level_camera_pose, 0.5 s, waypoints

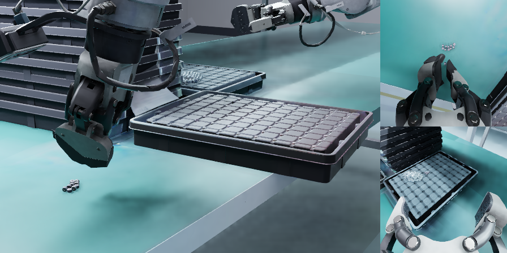R 102 110 1105, -95 24 -20, -21 -2 98, 121. L -109 187 520, -29 96 7, 24 0 97, 3. Camera 233, 0 29 96, 100 0 0
R525527526405524480479498598121 L473547380471596507524500597003

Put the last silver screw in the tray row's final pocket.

L475544381472596507524500597000
